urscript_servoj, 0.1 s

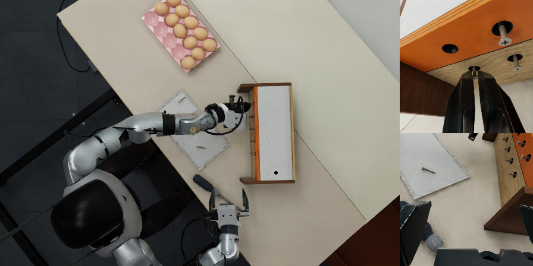R joints -7 -48 -10 -16 23 23 56, 282 -163 113, 50 71 -49, 85 -50 16, 82. L joints -70 14 -49 52 -22 24 4, 483 19 68, 86 -23 -45, -46 -72 -52, 5. Camera 288 -3 1221, 2 3 -100, 83 -56 0
servoj([-0.1178, -0.8373, -0.1752, -0.2861, 0.4062, 0.4023, 0.9854]) # right
rq_move(0) # right
servoj([-1.2207, 0.2509, -0.8629, 0.9041, -0.3826, 0.4248, 0.0736]) # left
rq_move(238) # left

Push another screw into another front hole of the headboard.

servoj([-1.2251, 0.2502, -0.8723, 0.9102, -0.3804, 0.4212, 0.0666]) # left
rq_move(180) # left
